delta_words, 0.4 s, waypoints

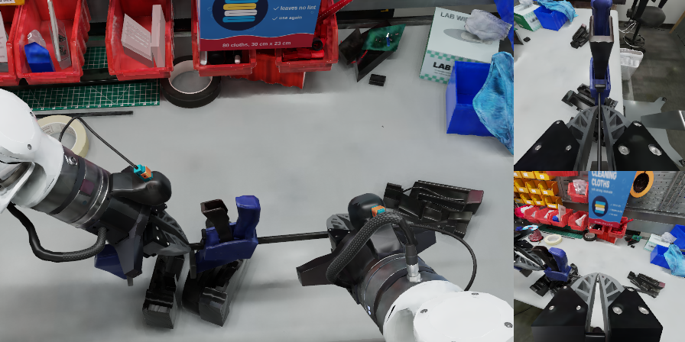R 94 655 418, -24 54 81, 95 -2 30, 0. L -96 758 441, 60 79 9, 15 0 -99, 5. Camera 901, 0 80 60, 100 0 0

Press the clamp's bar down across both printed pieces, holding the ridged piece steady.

R left 118 down 107 near 40 tipnear 6 ccw 9 tipright 1 L left 149 down 12 near 6 tipaway 1 ccw 2 tipright 3 close 5
